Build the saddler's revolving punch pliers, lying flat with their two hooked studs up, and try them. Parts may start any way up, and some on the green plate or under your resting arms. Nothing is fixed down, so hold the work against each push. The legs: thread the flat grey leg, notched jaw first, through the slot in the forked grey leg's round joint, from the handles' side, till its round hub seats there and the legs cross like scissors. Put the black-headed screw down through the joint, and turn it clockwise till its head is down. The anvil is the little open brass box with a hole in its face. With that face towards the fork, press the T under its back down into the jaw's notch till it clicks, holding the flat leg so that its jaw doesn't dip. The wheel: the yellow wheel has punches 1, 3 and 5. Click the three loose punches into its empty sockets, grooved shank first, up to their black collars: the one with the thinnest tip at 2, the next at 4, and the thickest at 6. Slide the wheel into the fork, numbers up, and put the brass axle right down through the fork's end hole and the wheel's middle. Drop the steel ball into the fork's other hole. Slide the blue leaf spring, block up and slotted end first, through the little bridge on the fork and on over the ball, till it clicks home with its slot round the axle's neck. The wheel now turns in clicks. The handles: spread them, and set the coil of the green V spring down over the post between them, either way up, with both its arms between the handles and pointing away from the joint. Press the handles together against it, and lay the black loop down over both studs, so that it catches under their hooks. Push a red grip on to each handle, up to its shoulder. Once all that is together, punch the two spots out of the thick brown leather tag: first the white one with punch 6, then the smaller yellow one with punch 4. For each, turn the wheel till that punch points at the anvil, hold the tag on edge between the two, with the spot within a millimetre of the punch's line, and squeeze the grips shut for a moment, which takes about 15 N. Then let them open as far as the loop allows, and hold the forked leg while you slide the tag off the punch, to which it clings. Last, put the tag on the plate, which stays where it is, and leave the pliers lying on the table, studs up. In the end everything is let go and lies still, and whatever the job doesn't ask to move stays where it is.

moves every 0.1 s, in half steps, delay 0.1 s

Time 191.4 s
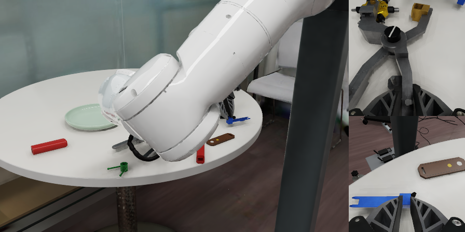C523 R543615501529571435409500459014e582515541 L495618472529571564591500458012e500548360

R500512497
R499506498
Re508508501
R499500498500500503514e508508501
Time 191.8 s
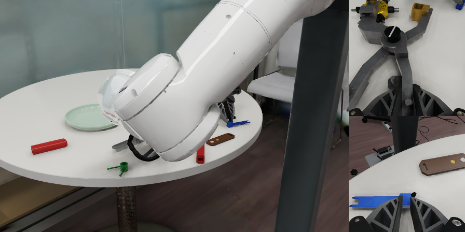C523 R543617501529571436409499459014e582517541 L495618472529571564591500458012e500548360

R499500498500500503509
R502500499500498500506
hold
hold
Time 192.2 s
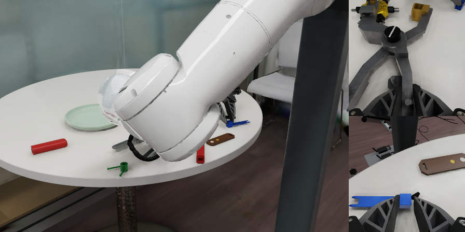C523 R543617501528571436409499459022e583517541 L495618472529571564591500458012e500548360

hold
R497492507
R494484512
R489474522
R488468528
